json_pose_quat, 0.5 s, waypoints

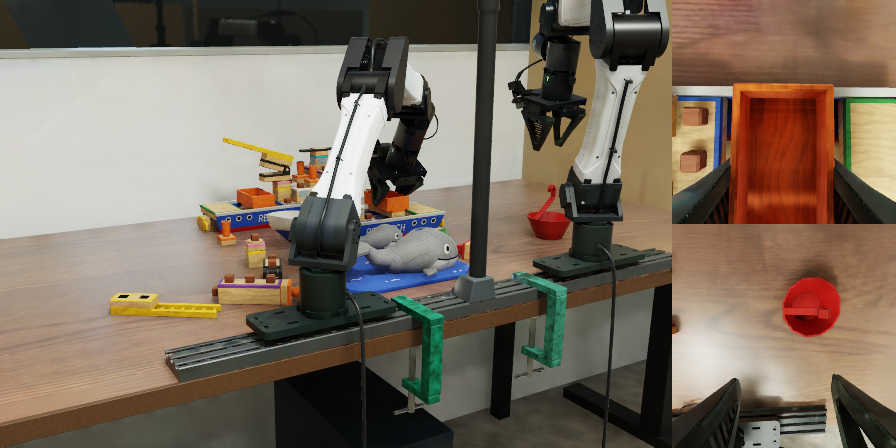R 207 -346 204, 18 -8 -98, 3 -100 8, 57. L 420 -116 78, 49 -1 -87, 0 -100 1, 52. Camera -784 651 379, 86 -46 -24, -47 -88 0
{"right": {"position": [0.207, -0.346, 0.204], "rotation": [0.041, 0.995, 0.021, 0.090], "gripper": 0.057}, "left": {"position": [0.420, -0.116, 0.078], "rotation": [0.004, 0.967, -0.001, 0.254], "gripper": 0.052}}

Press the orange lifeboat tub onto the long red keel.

{"right": {"position": [0.208, -0.346, 0.204], "rotation": [0.040, 0.995, 0.023, 0.090], "gripper": 0.056}, "left": {"position": [0.420, -0.116, 0.073], "gripper": 0.041}}
